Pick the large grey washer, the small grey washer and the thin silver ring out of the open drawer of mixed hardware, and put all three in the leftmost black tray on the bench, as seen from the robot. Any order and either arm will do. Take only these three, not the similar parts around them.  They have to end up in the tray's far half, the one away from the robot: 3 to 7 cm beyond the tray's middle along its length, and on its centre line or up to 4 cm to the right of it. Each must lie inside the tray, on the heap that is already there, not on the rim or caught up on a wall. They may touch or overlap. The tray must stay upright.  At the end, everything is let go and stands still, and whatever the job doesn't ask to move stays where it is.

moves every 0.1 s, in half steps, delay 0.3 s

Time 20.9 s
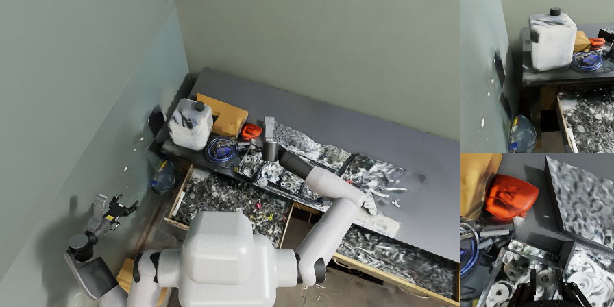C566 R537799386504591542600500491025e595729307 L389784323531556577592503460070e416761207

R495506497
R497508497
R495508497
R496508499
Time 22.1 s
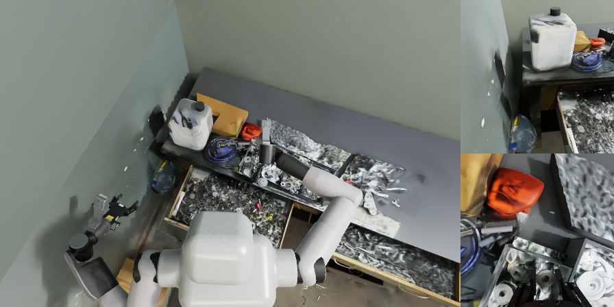C566 R534803385504591542600500491025e594729308 L389784323531556577592503460070e416761207

R500508500
R500510500
R500510500
R500508500
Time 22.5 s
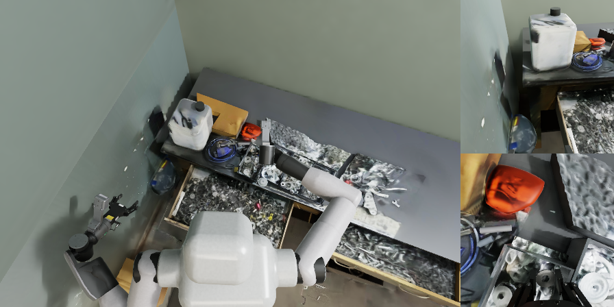C566 R534805385504591542600500491025e593730308 L389784323531556577592503460070e416761207

R500508500
R500510500
R500508500
hold
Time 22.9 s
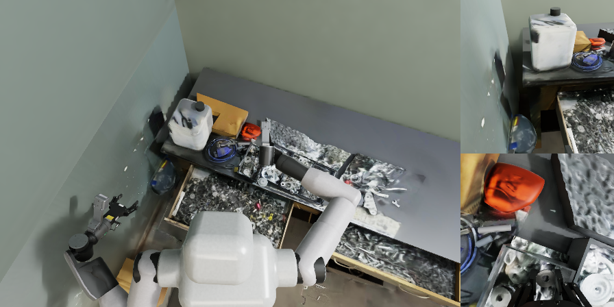C566 R534806385504591542600500491025e593730308 L389784323531556577592503460070e416761207

hold
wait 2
R500502500500500500514
R500500500500500500506
hold
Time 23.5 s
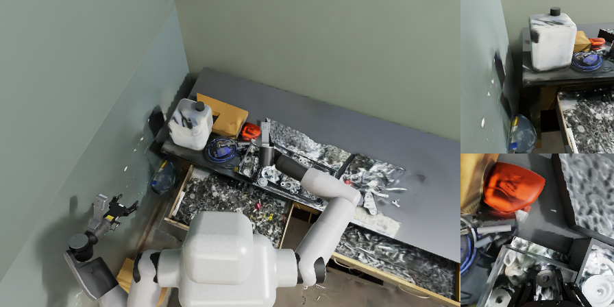C566 R534808385504591542600500491025e593731308 L389784323531556577592503460070e416761207

R508500498
R505490496
R503480497
R500460494
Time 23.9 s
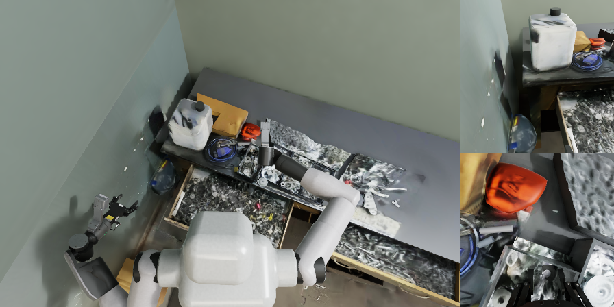C566 R534807385503591542600501491031e593731308 L389784323531556577592503460070e416761207

R497444490
R478438473504488499500
R461440455506478498500
R438454432506466498500
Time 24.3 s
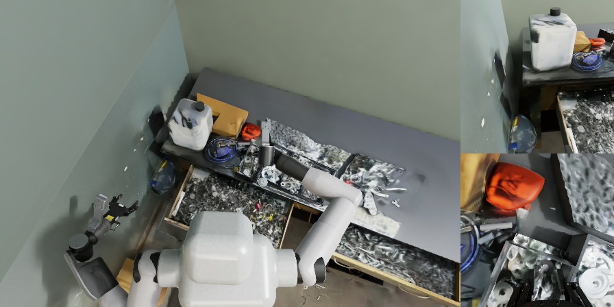C566 R534803383504591541600500490031e594729308 L389784323531556577592503460070e416761207

R422462418506458498500
R415482409505452496500
R414496412503450497500
R411516410499446498500
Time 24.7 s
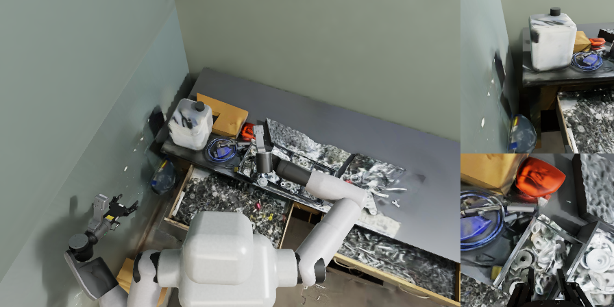C566 R527795374499590544600499504031e597726306 L389784323531556577592503460070e416761207

R412528412498444499500
R421544416495444497500
R427550422493444496500
R433560427490446494500
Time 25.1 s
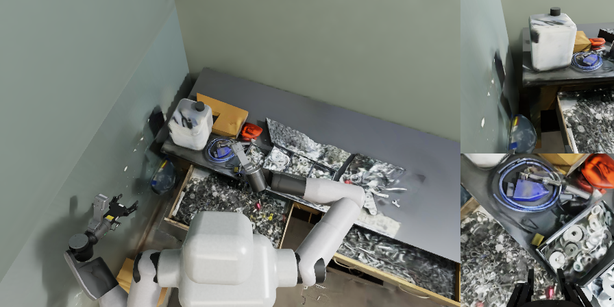C566 R509794357485589543592496539031e596727307 L389784323531556577592503460070e416761207

R437566434492446494500
R441576437490446494500
R446582440490448492500e448528520
R455588448489448491500
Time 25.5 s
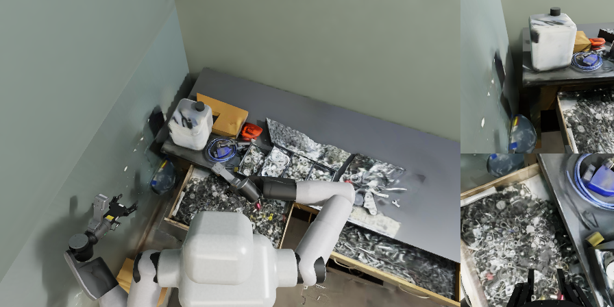C566 R494804341473591530568496573031e590731310 L389784323531556577592503460070e416761207

R455594448489448489500
R464604460492450486500
R466608466492448486500
R475612476494450485500
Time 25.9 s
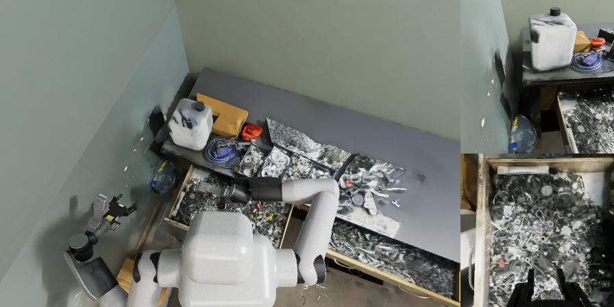C566 R482821328468594511534500594031e580736314 L389784323531556577592503460070e416761207

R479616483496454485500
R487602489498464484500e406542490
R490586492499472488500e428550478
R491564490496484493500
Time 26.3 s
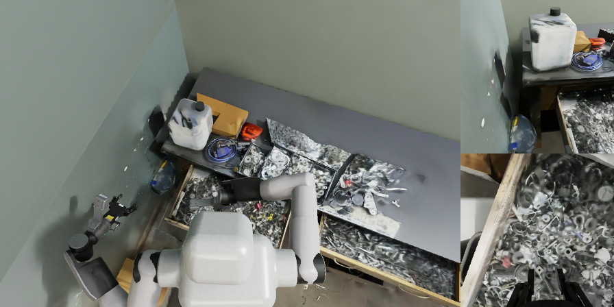C566 R476847319478597493494506600031e558738320 L389784323531556577592503460070e416761207

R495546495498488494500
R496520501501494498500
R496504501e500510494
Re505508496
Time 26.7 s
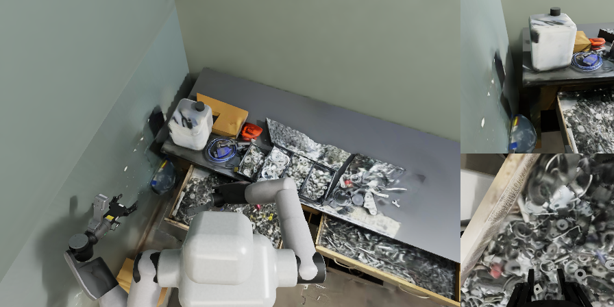C566 R474862318487598488477509597031e544744318 L389784323531556577592503460070e416761207

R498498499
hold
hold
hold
